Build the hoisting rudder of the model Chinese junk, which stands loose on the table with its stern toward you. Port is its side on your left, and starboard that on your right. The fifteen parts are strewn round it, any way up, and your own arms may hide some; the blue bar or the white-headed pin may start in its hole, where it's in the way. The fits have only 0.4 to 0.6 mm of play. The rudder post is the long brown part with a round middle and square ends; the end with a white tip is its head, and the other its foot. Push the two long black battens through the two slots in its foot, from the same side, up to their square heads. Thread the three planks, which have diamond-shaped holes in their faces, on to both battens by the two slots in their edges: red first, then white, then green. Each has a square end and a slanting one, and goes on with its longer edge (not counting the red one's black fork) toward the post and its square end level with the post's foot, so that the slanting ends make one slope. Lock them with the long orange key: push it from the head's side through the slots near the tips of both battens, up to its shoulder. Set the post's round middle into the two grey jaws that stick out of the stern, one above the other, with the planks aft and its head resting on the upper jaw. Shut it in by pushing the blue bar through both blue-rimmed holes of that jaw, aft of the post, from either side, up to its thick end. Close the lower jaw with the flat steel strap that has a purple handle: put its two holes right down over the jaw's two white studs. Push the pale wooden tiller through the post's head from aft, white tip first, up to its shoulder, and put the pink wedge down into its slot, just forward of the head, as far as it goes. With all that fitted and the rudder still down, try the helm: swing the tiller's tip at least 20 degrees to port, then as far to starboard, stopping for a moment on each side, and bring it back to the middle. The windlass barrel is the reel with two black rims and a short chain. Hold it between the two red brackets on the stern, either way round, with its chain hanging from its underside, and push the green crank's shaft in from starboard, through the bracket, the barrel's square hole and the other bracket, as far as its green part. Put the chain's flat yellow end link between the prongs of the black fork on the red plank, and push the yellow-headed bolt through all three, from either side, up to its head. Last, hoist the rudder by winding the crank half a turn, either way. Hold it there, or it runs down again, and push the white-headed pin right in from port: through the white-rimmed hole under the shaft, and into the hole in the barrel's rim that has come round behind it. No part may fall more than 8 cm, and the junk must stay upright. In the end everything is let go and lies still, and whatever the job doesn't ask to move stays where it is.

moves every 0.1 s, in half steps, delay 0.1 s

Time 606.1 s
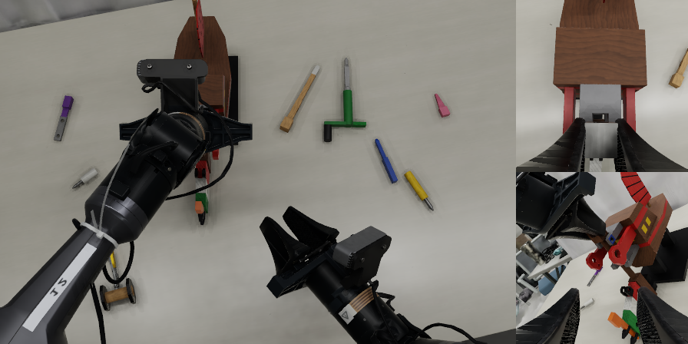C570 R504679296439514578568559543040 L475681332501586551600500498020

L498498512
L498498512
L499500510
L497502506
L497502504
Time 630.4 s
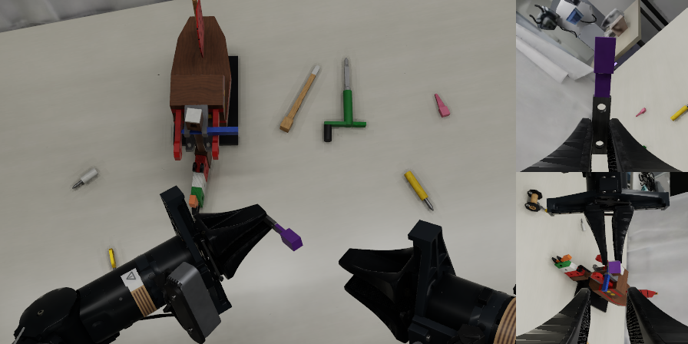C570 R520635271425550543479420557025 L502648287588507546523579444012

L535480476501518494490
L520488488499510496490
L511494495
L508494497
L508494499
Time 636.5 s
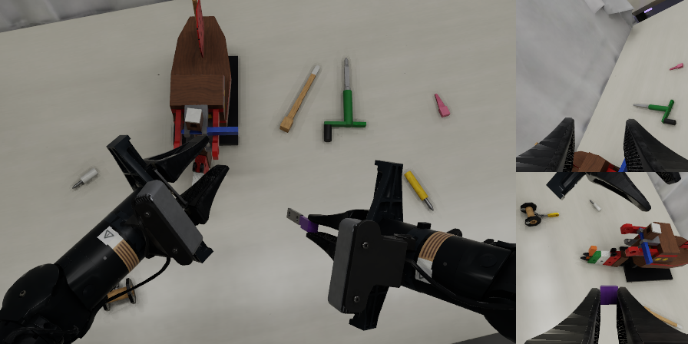C570 R513651287436566539523468592011 L483650311555526579553562442037

R499534534426552522491 L443582547441436504500
R500534532428552523491 L451594522437442506500
R498532530428552525491 L459600503433446505500
R498532528428552525491 L470600486437454506500
R499530526430552525491 L479598477440462508500
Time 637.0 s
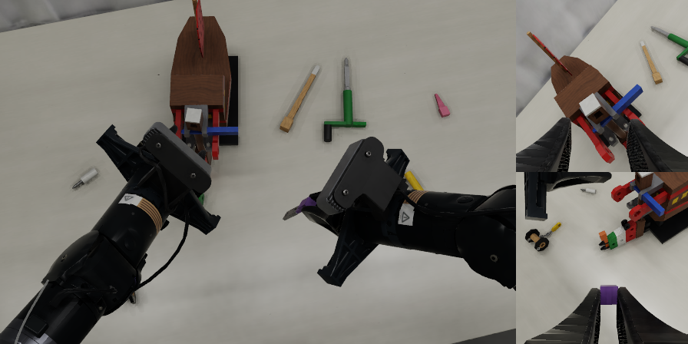C570 R513660294438573528558519579011 L474668317521562576575539447039

R497528526430552525491 L488580482457474508500
R497528526430552525491 L493562493471482506500
R495528526428552523491 L496534497486490502500
R495526526430552523491 L496514499494496501500
R494526527430550523491 L496502497
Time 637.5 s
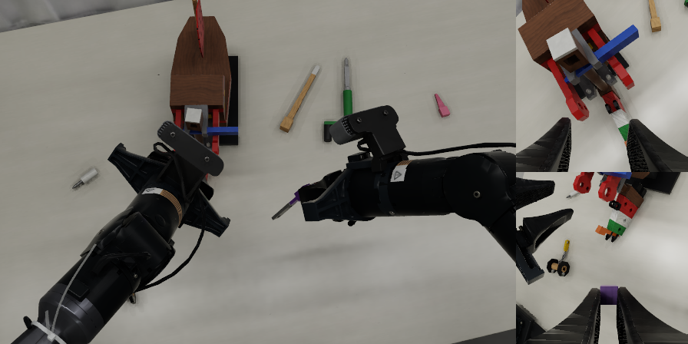C570 R513668302435575515576560526011 L473680315511576564580532449039

R494526527430550525490 L496500497
R494526529428550525490 L494502499
R494526529428550523490 L494502499
R494526531428550523490 L496500499
R494526533428550523490 L496500499
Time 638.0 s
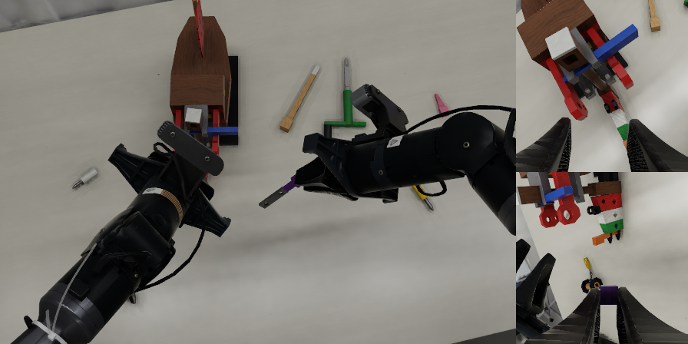C570 R512675309430571507567569471011 L473680315511576564580531449039

R491528535428548525490
R491528539428548525490
R490528541428548525490
R488528543426546526490
R482528544426546528490
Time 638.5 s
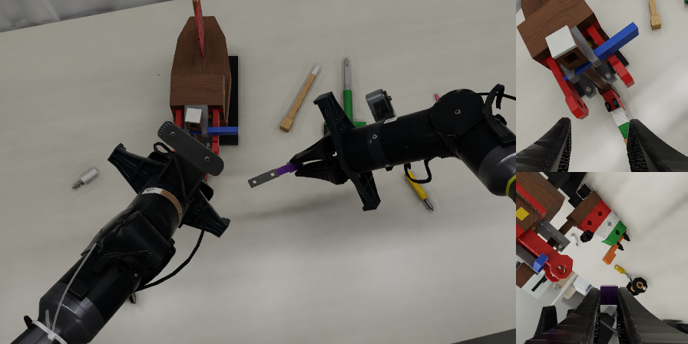C570 R511685318422563501537548421011 L472680315510576564580532449039

R478528545426544528490
R470522542432538527490
R464516540438532528490
R464506529450522526490
R467498522461516523490
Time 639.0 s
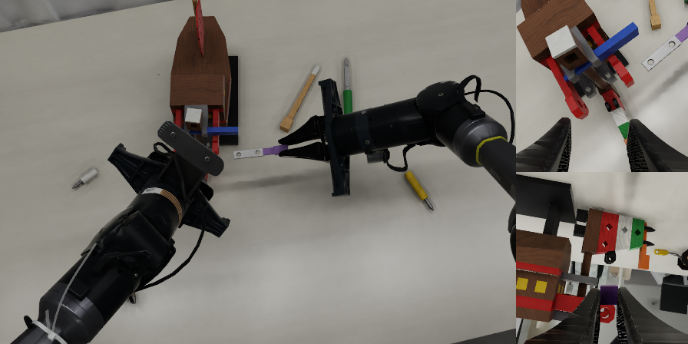C570 R506695328413550499505507400011 L472680315510576564580532449039

R477488509478508515490
R484482500489502511490
R490480497495498507490
R493482495497496508490
R493482495497496508490
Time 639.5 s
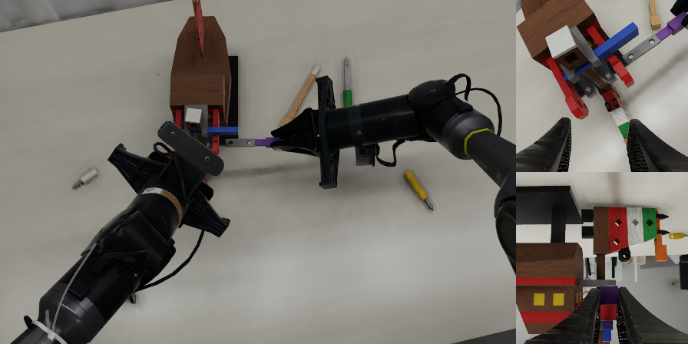C570 R505695330412547500501501400011 L472680315510576564580532449039

R493484493497496508490
R495486493499496506490
R496492497
R498496500
hold
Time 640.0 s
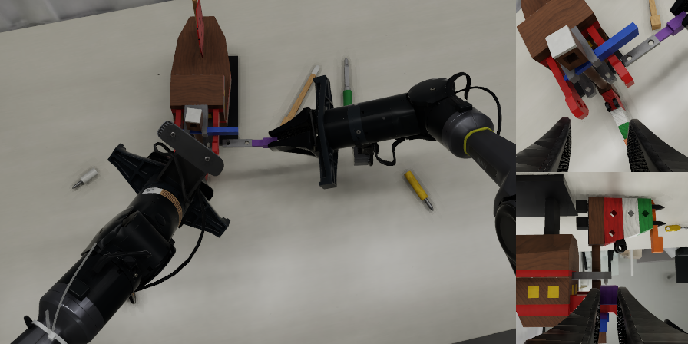C570 R504693329410544498503500400011 L472680315510576564580532449039

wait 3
R496500497
R494500497
R490500499
R488500500
R488500500
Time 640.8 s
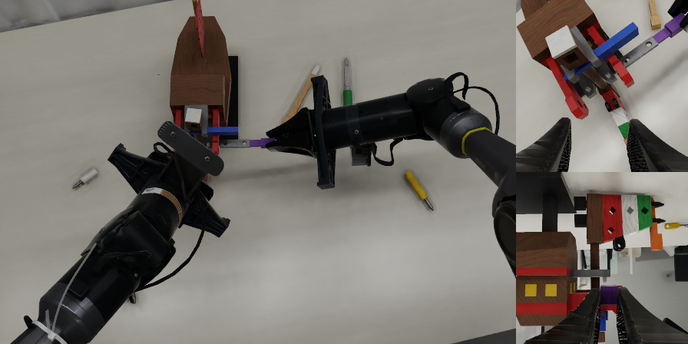C570 R502693329410544497503500400011 L472680315510576564580532449039

R491500505
R491500505
R491498505
R493498505
R497500506
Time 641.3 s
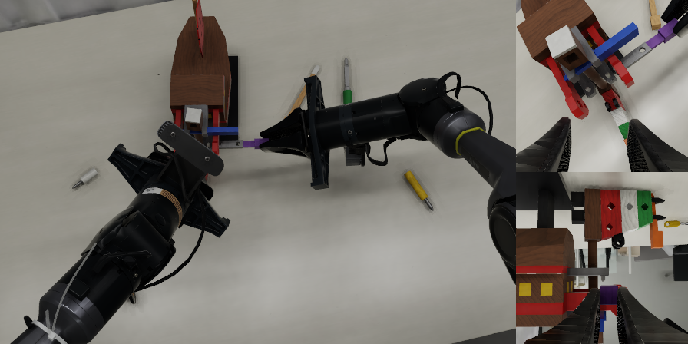C570 R500692329410544497504500400011 L472680315510576564580532449039

R499500504
R499500504
R499500504
R501502504
hold
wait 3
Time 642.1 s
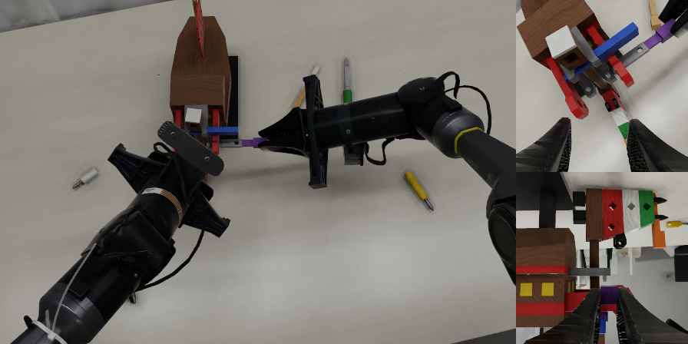C570 R500692329410544497503500400011 L472680315510577564580532449039

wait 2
R496500499
R494500499
R490498501
R486498500
R482500500500502502490
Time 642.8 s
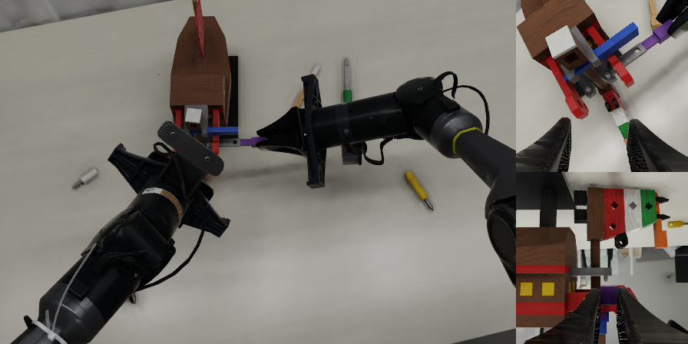C570 R499692329410544498503501400011 L472680315510576564580532449039

R480502499
R478502501
R478502499
R478502501
R480502501
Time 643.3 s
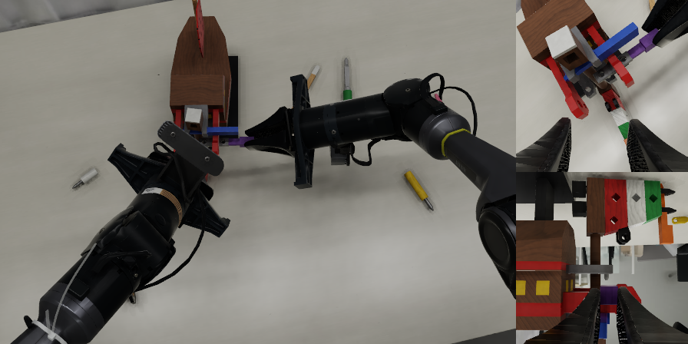C570 R494692329410544499502501400011 L472680315510577564580532449039

R486502502
R488502500
R488504500
R488504502
R490504503
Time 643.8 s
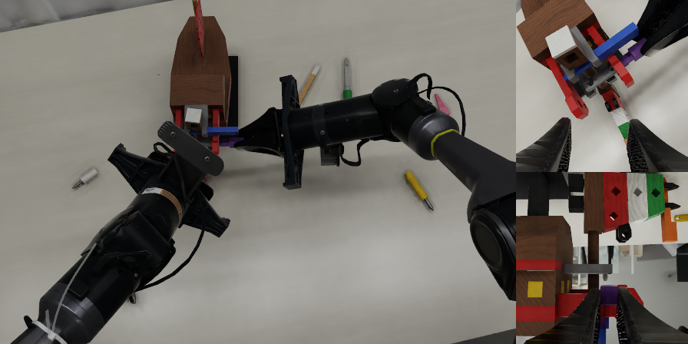C570 R491692329410544498502501400011 L472680315510577564580532449039

R490504503
R490504503
R494504501
hold
hold
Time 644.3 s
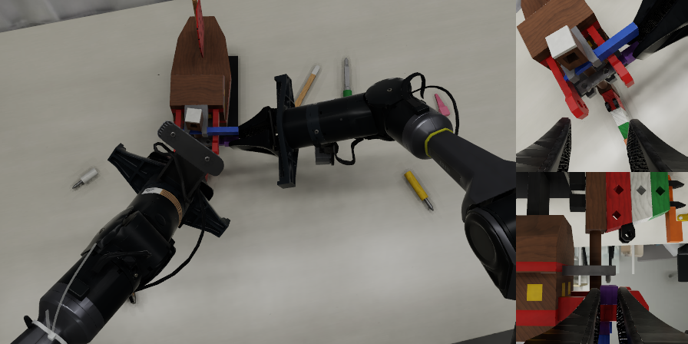C570 R490692329410544498502501400011 L472680315510577564580532449039

hold
hold
hold
hold
hold
hold
hold
R502500502
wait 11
R500502500
hold
R500504500
R500504500500500498490
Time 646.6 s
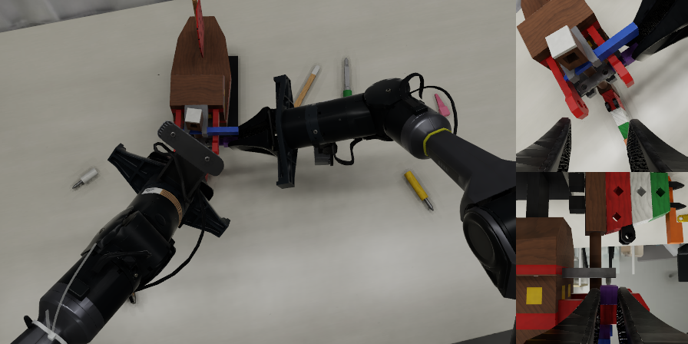C570 R489693329410544498502500400011 L472680315510577564580532449039

R502504500
R502504500
R502506500
R502508500
R502508500
R502510500
R502510500
R502510500
R502510500
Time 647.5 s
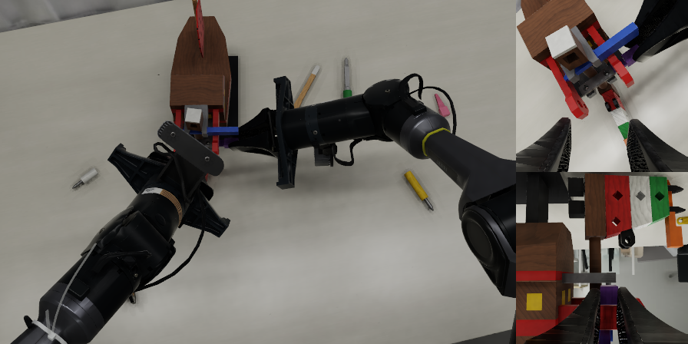C570 R490694329410544498502500400011 L472680315510577564580532449039

R502508500
R502508500
R502508500
R502506500
R502506500
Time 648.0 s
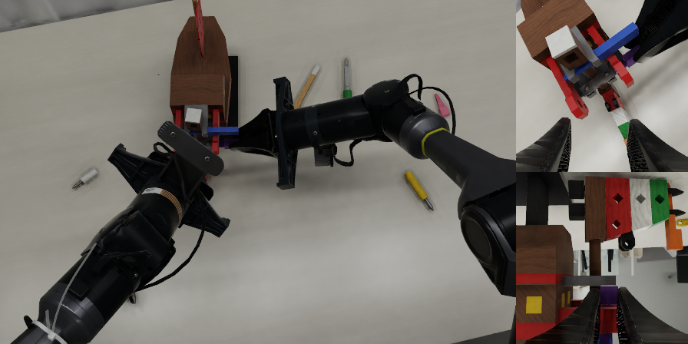C570 R490695329410544498503500400011 L472680315510577564580532449039

R502504500
R502504500
R502504500
hold
hold
